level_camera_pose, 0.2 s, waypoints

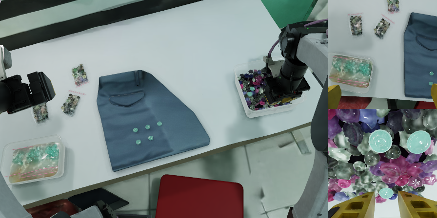R 266 690 362, 1 100 -8, 99 1 17, 24. L -359 421 259, -16 88 44, 95 1 32, 94. Camera 725, -11 88 45, 99 12 0
R566672341501600492599501517024 L410605315484588544595501532094

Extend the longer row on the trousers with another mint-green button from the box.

R566674341501600492599501517023
